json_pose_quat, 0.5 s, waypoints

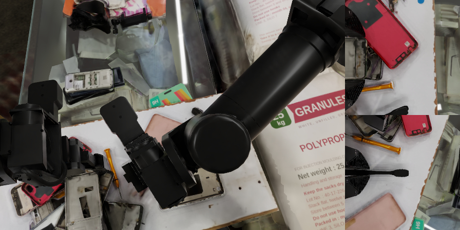R 339 1 30, 40 7 -91, 18 -98 0, 9. L 366 127 41, 7 -1 -100, -23 -97 0, 73. Camera 148 6 621, 41 -19 -89, -43 -90 0
{"right": {"position": [0.339, 0.001, 0.030], "rotation": [0.018, -0.974, -0.086, -0.207], "gripper": 0.009}, "left": {"position": [0.366, 0.127, 0.041], "rotation": [0.004, 0.993, -0.115, 0.035], "gripper": 0.073}}

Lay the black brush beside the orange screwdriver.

{"right": {"position": [0.341, 0.002, 0.017], "rotation": [0.017, -0.975, -0.086, -0.206], "gripper": 0.000}, "left": {"position": [0.366, 0.126, 0.042], "rotation": [0.004, 0.993, -0.115, 0.036], "gripper": 0.062}}
